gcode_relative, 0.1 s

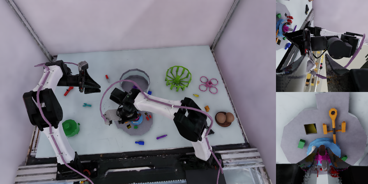R 232 37 64, -7 26 -96, 95 33 2, 10. L 353 183 207, 1 -98 -21, 3 -21 98, 29. Camera -91 5 923, 49 -2 -87, -7 -100 -1

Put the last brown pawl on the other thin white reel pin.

T1 G91 G1 X0.0 Y0.0 Z-1.4 A0.0 B0.0 C0.0 S0.0
T2 G91 G1 X0.0 Y0.0 Z0.0 A0.0 B0.0 C0.0 S29.8
